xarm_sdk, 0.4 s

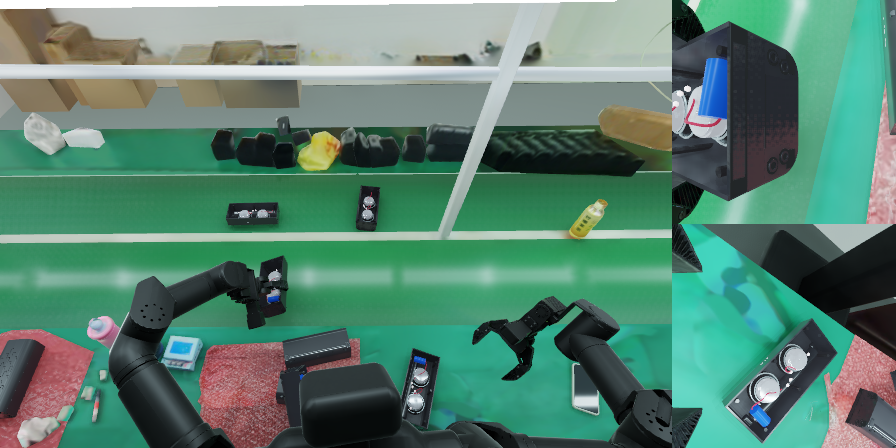R 263 -419 191, -25 47 -85, 90 42 -3, 108. L 571 202 124, 37 -26 -89, -7 95 -31, 93. Camera -59 16 1244, 63 -4 -77, -7 -100 -1
right.set_servo_cartesian([263.2, -418.6, 190.7, -178.2, -31.9, 114.2])
right.set_gripper_position(850)
left.set_servo_cartesian([571.5, 201.9, 124.3, -160.8, 19.6, -169.0])
left.set_gripper_position(730)

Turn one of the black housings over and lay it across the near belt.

right.set_servo_cartesian([282.0, -403.0, 173.3, -172.7, -29.1, 121.3])
left.set_servo_cartesian([603.9, 228.0, 102.9, -171.0, 26.9, -175.8])
left.set_gripper_position(411)
